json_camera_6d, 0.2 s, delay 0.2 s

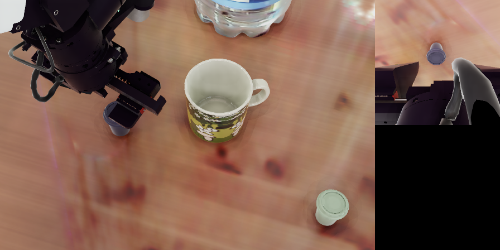R -91 -28 651, 12 34 93, -82 -49 29, 60. Camera 618, 0 -51 -86
{"arm": {"position": [-0.091, -0.028, 0.651], "rotation": [-0.551, 0.805, -0.220, -0.825, -0.487, 0.288], "gripper": 0.060}}

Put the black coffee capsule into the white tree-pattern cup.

{"arm": {"position": [-0.089, -0.025, 0.660], "rotation": [-0.558, 0.800, -0.221, -0.820, -0.492, 0.291], "gripper": 0.061}}
